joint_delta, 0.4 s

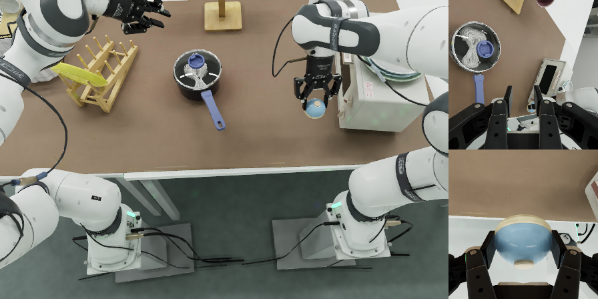R joints 11 -14 8 -138 10 95 12, 277 -268 142, -51 -3 -86, 6 -100 0, 64. L joints -19 -39 -3 -138 -45 127 -23, 420 167 381, 31 -66 -69, 29 -62 73, 32. Camera -234 23 988, 41 0 -91, -4 -100 -2

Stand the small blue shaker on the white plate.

R463469444675439291438460 L500500500500500500500499
